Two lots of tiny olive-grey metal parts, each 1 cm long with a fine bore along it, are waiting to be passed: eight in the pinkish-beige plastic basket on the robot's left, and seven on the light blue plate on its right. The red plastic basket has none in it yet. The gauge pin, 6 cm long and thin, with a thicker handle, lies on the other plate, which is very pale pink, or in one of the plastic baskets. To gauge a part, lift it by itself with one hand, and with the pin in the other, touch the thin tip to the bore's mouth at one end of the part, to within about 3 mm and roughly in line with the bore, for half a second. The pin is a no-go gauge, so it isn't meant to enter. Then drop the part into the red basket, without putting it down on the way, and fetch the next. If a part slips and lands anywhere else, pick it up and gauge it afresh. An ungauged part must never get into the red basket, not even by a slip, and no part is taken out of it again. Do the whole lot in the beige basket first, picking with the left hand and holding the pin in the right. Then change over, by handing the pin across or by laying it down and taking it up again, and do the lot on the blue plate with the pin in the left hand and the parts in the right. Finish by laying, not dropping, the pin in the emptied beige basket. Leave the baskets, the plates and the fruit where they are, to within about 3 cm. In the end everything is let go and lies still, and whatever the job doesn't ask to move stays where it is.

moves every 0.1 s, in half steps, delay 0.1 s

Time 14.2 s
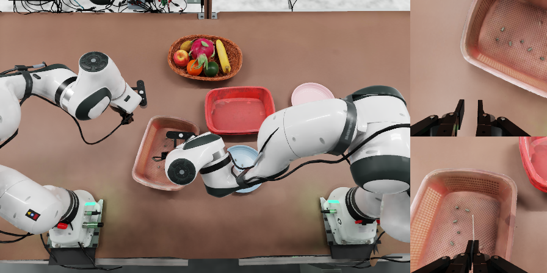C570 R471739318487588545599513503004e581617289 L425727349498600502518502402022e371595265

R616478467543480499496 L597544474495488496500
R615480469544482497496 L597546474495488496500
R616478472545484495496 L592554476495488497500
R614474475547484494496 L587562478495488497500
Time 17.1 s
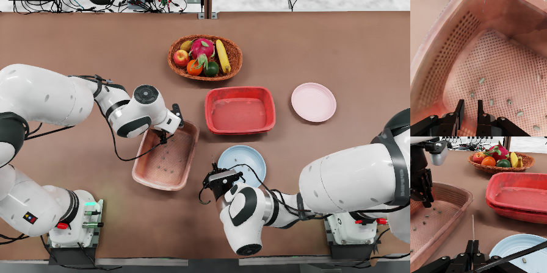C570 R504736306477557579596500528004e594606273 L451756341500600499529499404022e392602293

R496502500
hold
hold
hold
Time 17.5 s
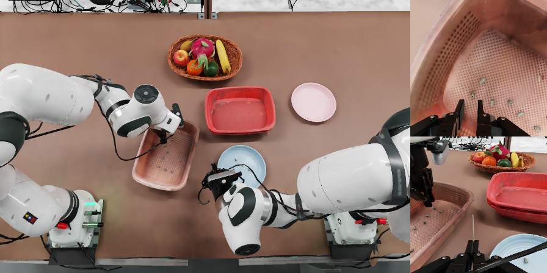C570 R503737306477557579596500528004e593606273 L451756341500600499529499404022e392602294

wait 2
L503508499
L503516499
L504522500
L503524499
L503524499
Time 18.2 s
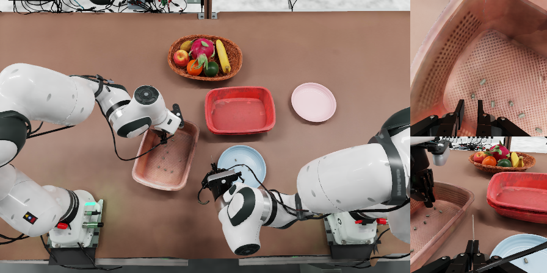C570 R503737306477557579596500528004e593606273 L451758342500600500528500404022e393603294

L504522500
L504518500
L504516500
L504514500
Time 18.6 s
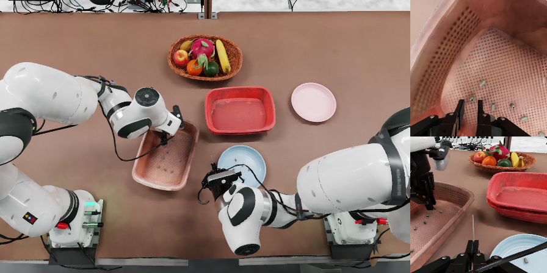C570 R503737306477557579596500528004e593606273 L451760341500600500528500404022e394604296

L504512500
L504510500
L504510502
L504508502
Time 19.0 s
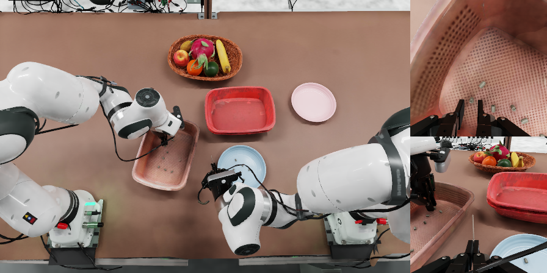C570 R503737306477557579596500528004e593606273 L452761341500600500528500404022e395604297

L504510502
L503510499
L503510499
L503508499
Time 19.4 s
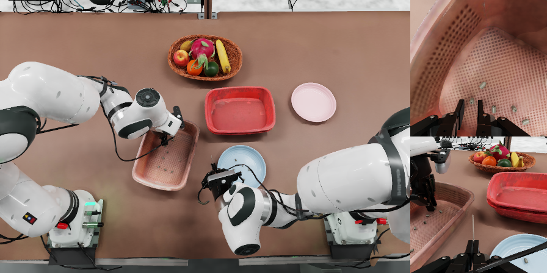C570 R503737306477557579596500528004e593606273 L452762342500600500528500404022e395604298

L503506499
L504506502
L504506502
L502504501
L503504499
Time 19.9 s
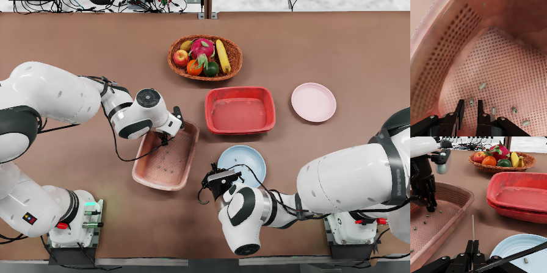C570 R503737306477557579596500528004e593606273 L452762342500600500529500404022e395605298

hold
hold
hold
hold
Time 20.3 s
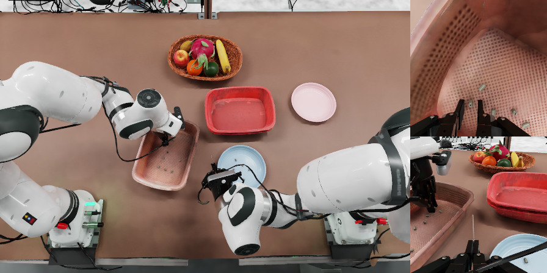C570 R503737306477557579596500528004e593606273 L452763341500600499529499404022e396605298

hold
L499502502
L499504502
L500504500
L500504500
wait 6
L501506498
L501510498
L501510498
